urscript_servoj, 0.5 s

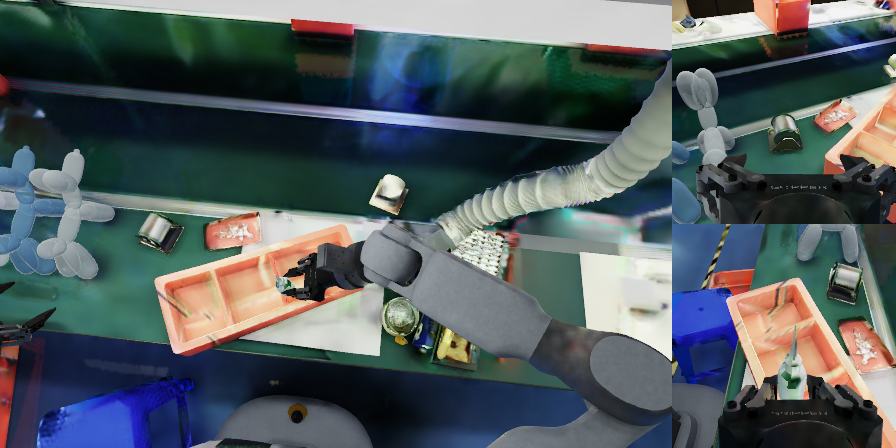R joints -149 -42 100 110 60 -24 -37, 384 8 200, -3 67 -74, 100 7 2, 31. L joints 143 -53 -113 -122 -52 34 52, 294 462 278, 74 -31 -60, -38 -93 1, 102. Camera 164 -123 1120, 37 4 -93, 11 -99 0
servoj([-2.6055, -0.7271, 1.7421, 1.9225, 1.0520, -0.4250, -0.6390]) # right
rq_move(178) # right
servoj([2.4956, -0.9294, -1.9661, -2.1206, -0.9003, 0.5988, 0.9145]) # left
rq_move(0) # left

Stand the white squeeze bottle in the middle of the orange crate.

servoj([-2.7378, -0.9806, 1.6995, 1.8184, 1.2060, -0.3227, -0.3456]) # right
rq_move(194) # right
